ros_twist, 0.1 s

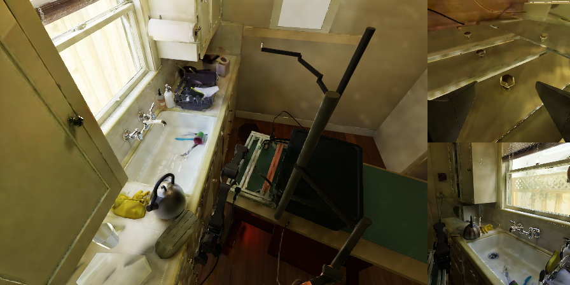R 3 599 56, 27 56 -79, -18 83 53, 82. Camera -196 826 1250, 29 -61 -73, -90 -43 0

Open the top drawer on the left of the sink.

twist: {linear: {x: 0.022, y: 0.032, z: -0.033}, angular: {x: 0.00, y: 0.00, z: 0.00}}
gripper: {position: 0.073}
